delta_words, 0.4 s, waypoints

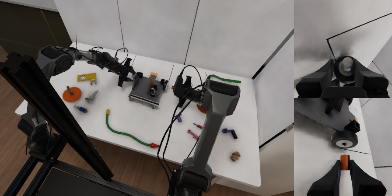R 155 761 596, -47 53 71, 27 -67 69, 20. L -79 768 683, 59 78 21, 32 -46 83, 38. Camera 799, 0 82 57, 100 0 0

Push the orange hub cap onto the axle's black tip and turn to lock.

R right 0 tipaway 0 close 20 L right 5 up 4 away 3 tipaway 2 close 38
